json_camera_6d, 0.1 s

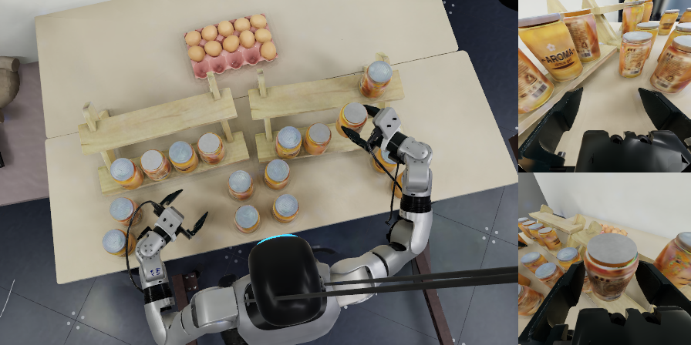R 221 -125 1132, -74 -53 42, 64 -75 19, 64. L -169 79 1230, 60 -65 47, 76 65 -6, 82. Camera 1270, 0 -24 -97
{"right": {"position": [0.221, -0.125, 1.132], "rotation": [-0.211, -0.406, -0.889, 0.636, -0.748, 0.191], "gripper": 0.064}, "left": {"position": [-0.169, 0.079, 1.230], "rotation": [0.264, -0.389, -0.883, 0.756, 0.652, -0.061], "gripper": 0.082}}

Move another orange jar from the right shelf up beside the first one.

{"right": {"position": [0.221, -0.126, 1.129], "rotation": [-0.204, -0.397, -0.895, 0.632, -0.751, 0.189], "gripper": 0.022}, "left": {"position": [-0.169, 0.079, 1.230], "rotation": [0.264, -0.389, -0.883, 0.756, 0.652, -0.062], "gripper": 0.082}}
